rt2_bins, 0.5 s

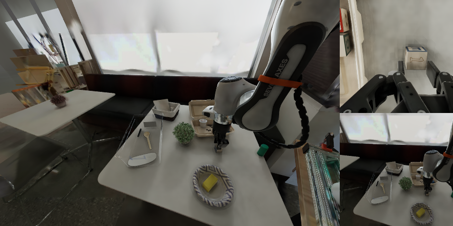R 413 -36 45, -3 -2 -100, -64 77 0, 38. Camera 334 401 518, 56 -62 -56, -77 -63 -7

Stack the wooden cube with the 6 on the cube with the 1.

0 175 53 148 154 140 128 144
